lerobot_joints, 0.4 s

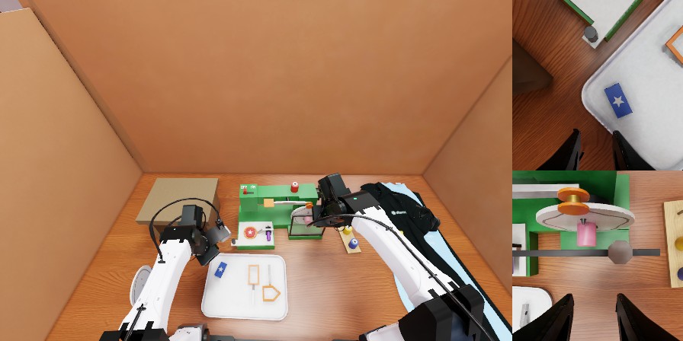R joints 19 91 85 -61 3 16, 349 -144 222, 39 7 -92, 3 -100 -6, 33. L joints 4 73 56 -58 8 51, 261 244 156, 28 -13 -95, -73 -67 -12, 25. Camera -41 52 863, 70 5 -71, 3 -100 -3
{"right_j1.pos": 19.0, "right_j2.pos": 90.8, "right_j3.pos": 84.6, "right_j4.pos": -61.3, "right_j5.pos": 2.6, "right_j6.pos": 16.5, "right_grip.pos": 36, "left_j1.pos": 4.0, "left_j2.pos": 73.4, "left_j3.pos": 56.3, "left_j4.pos": -57.7, "left_j5.pos": 8.4, "left_j6.pos": 51.4, "left_grip.pos": 27}

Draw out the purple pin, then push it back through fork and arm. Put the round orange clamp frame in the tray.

{"right_j1.pos": 26.0, "right_j2.pos": 79.6, "right_j3.pos": 62.5, "right_j4.pos": -39.6, "right_j5.pos": 4.2, "right_j6.pos": 28.6, "right_grip.pos": 35, "left_j1.pos": -7.3, "left_j2.pos": 83.4, "left_j3.pos": 62.1, "left_j4.pos": -52.2, "left_j5.pos": 6.4, "left_j6.pos": 52.0, "left_grip.pos": 26}
